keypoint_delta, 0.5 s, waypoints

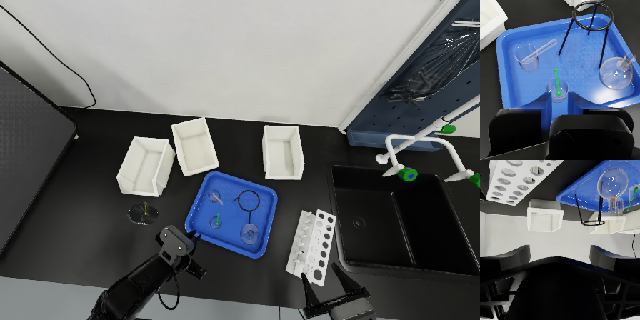R 221 557 -60, -23 41 88, -97 0 -25, 85. L -130 581 32, 42 70 57, 82 -3 -57, 15. Camera 776, 1 89 45, 100 -1 0

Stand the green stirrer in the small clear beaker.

R500500500504501501496500499 L502501502502502497494502502
